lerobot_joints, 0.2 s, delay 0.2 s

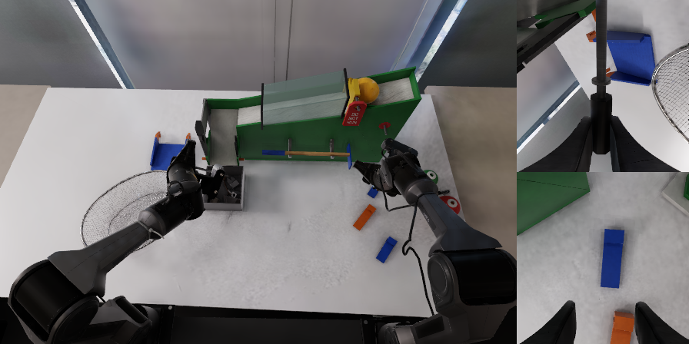R joints 9 100 -64 -13 42 45, 381 -290 105, 30 -15 -94, -49 -87 -2, 43. L joints -35 87 -51 65 48 23, 368 244 191, 69 36 -62, -72 33 -61, 14. Camera 3 0 875, 46 5 -89, 6 -100 -2
{"right_j1.pos": 8.8, "right_j2.pos": 100.4, "right_j3.pos": -64.0, "right_j4.pos": -13.1, "right_j5.pos": 42.0, "right_j6.pos": 44.7, "right_grip.pos": 43, "left_j1.pos": -34.9, "left_j2.pos": 86.7, "left_j3.pos": -50.6, "left_j4.pos": 65.4, "left_j5.pos": 48.2, "left_j6.pos": 22.7, "left_grip.pos": 14}

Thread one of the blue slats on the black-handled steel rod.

{"right_j1.pos": 6.6, "right_j2.pos": 105.6, "right_j3.pos": -68.8, "right_j4.pos": -11.0, "right_j5.pos": 45.1, "right_j6.pos": 44.0, "right_grip.pos": 44, "left_j1.pos": -34.9, "left_j2.pos": 86.7, "left_j3.pos": -50.7, "left_j4.pos": 65.4, "left_j5.pos": 48.2, "left_j6.pos": 22.7, "left_grip.pos": 0}
